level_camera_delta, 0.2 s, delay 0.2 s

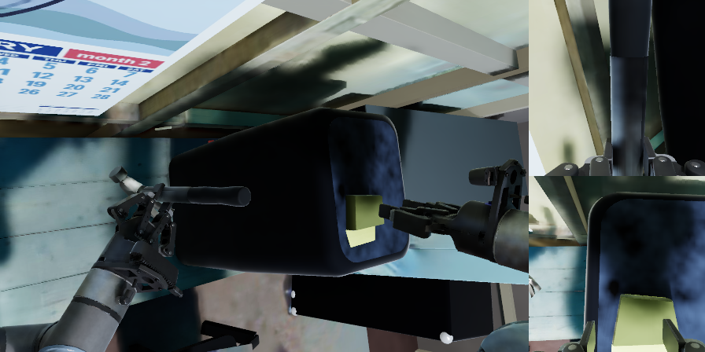R 598 383 58, 1 96 28, 99 -5 16, 61. L 329 670 85, 53 18 83, 81 17 -56, 28. Camera 1044, 63 76 16, 77 -64 0

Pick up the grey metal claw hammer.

R482506506498506504501 L500498500500500500472
